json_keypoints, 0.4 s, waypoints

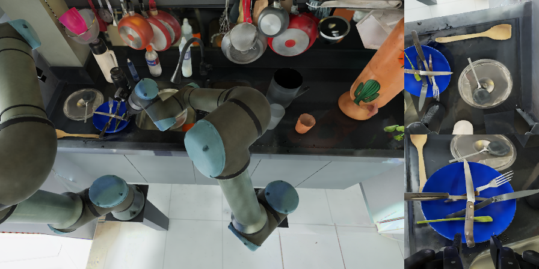R 386 338 126, 22 54 -82, 96 -28 7, 36. L 384 629 356, 24 -4 -97, 17 99 0, 87. Camera -175 -47 972, 47 3 -88, 4 -100 -2
{"right": {"points": [360.4, 273.1, 224.1, 359.2, 345.5, 124.3, 413.2, 329.5, 128.1]}, "left": {"points": [356.2, 633.6, 472.1, 393.6, 681.6, 355.7, 375.2, 576.2, 355.5]}}

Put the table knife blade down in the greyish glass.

{"right": {"points": [363.8, 293.5, 213.4, 359.6, 368.8, 115.9, 413.3, 350.7, 116.1]}, "left": {"points": [356.0, 633.5, 472.3, 393.5, 681.5, 355.9, 375.0, 576.1, 355.7]}}
